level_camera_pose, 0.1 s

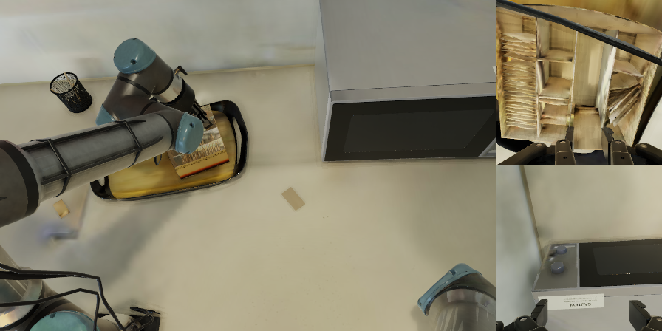R 480 446 332, 3 88 47, -100 -1 9, 87. L -209 779 582, 26 95 17, -45 -3 89, 34. Camera 876, -10 87 48, 99 11 0
R620611333503588547400499509087 L448695396526595517455497589034

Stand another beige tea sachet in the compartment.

L448697396529595511464500593000
